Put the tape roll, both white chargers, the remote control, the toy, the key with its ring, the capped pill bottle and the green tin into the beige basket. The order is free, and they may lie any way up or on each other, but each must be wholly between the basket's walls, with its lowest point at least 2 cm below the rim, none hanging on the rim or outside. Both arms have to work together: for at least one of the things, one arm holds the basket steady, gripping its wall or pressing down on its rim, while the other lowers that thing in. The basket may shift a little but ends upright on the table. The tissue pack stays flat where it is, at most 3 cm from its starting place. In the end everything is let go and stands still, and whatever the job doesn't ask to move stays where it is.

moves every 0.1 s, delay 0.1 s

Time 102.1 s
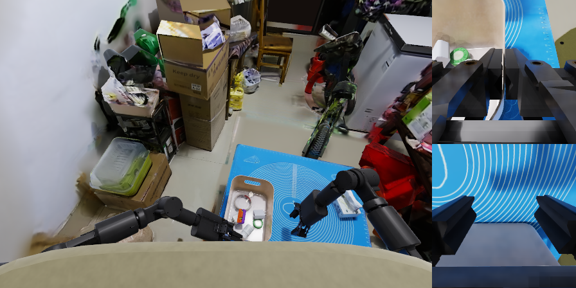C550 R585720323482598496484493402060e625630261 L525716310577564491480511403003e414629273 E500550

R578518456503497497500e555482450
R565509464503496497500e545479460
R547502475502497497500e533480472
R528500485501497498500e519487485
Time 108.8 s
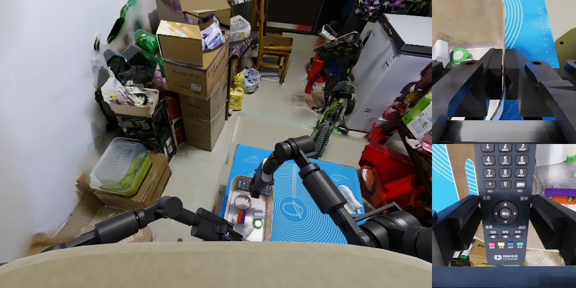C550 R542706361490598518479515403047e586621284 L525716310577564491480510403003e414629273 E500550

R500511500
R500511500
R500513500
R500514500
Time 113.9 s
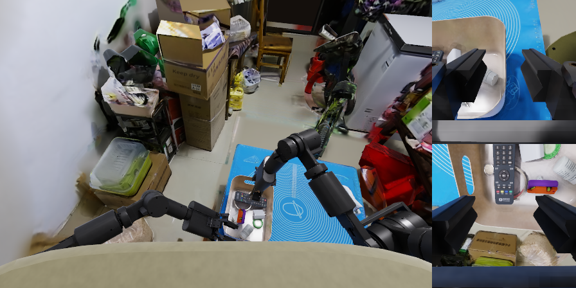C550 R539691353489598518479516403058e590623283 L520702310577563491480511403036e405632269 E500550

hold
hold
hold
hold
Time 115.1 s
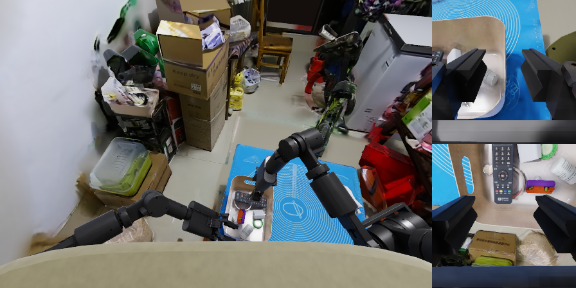C550 R540691352489598518479515403058e590623282 L520702310577563491480511403036e405632269 E500550

hold
hold
hold
hold
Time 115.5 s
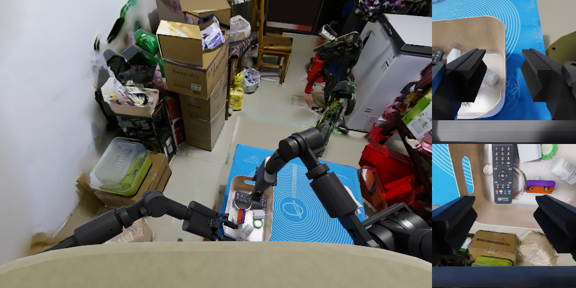C550 R540691352489598518479515403058e590623282 L520702310577563491480511403036e405632269 E500550

done
